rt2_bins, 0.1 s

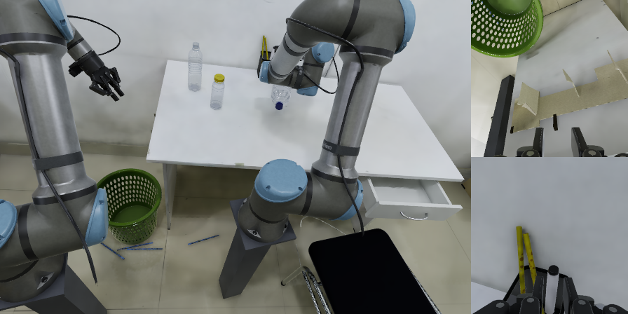R 682 -600 887, 89 2 -45, 2 -100 1, 22. L 621 80 733, -34 -51 -79, 80 -59 3, 29. Camera -332 0 1478, 58 -29 -76, -28 -95 15

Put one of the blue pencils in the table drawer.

0 128 128 128 128 128 128 192 133 147 86 128 125 127 174
